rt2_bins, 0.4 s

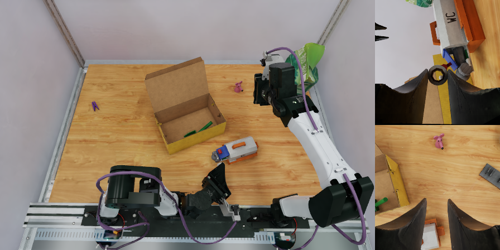R 376 -227 250, 81 9 -58, 10 -99 0, 32. L 152 -99 95, 68 -71 -16, -4 18 -98, 26. Camera -162 10 956, 50 2 -87, 1 -100 -1

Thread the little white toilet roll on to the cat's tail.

0 128 128 128 128 128 128 162 133 129 126 125 132 129 255
